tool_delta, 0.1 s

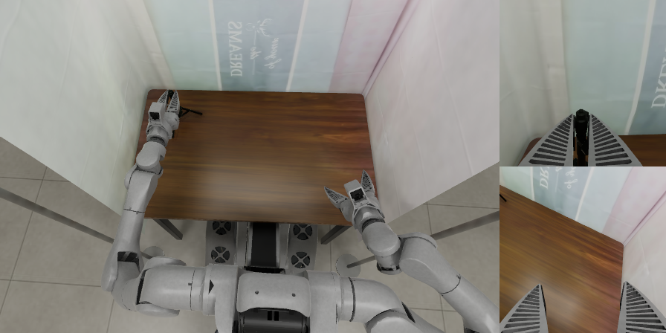R 310 1000 352, -2 67 74, 89 -32 31, 119. L -289 1047 717, 6 26 96, 100 0 -7, 21. Camera 1224, 0 93 38, 100 0 0

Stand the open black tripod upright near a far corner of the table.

R500500500500500500499 L500500500500500500539
